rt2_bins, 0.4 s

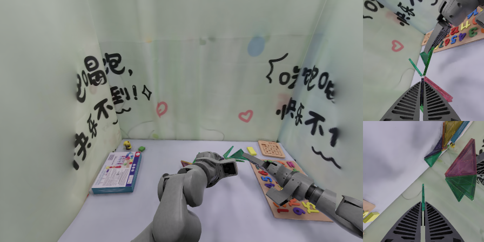R 383 -269 111, 84 52 -13, -24 60 76, 6. L 330 -129 141, 75 -45 -48, -62 -20 -76, 4. Base. Camera -120 24 584, 87 0 -50, 0 -100 0

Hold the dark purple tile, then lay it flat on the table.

0 142 126 109 161 170 108 255 128 128 128 128 128 128 255 128 128 128
